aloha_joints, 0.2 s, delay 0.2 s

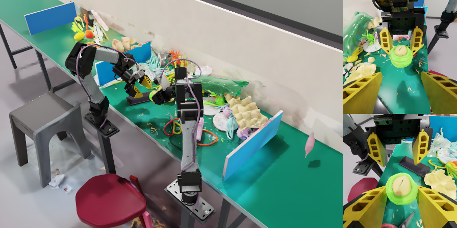R joints 49 117 86 -17 -43 -37, 246 152 135, -20 81 -54, 97 24 1, 52. L joints 15 74 41 -54 63 86, 226 219 141, 26 -85 -46, -96 -29 -1, 75. Camera -522 -747 1031, 53 55 -65, 72 -69 0
[0.264, 1.289, 0.720, -0.937, 1.096, 1.506, 0.80, 0.863, 2.037, 1.506, -0.303, -0.747, -0.653, 0.55]

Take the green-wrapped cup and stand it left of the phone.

[0.246, 1.290, 0.692, -0.898, 1.107, 1.481, 0.79, 0.852, 2.034, 1.502, -0.338, -0.788, -0.678, 0.49]
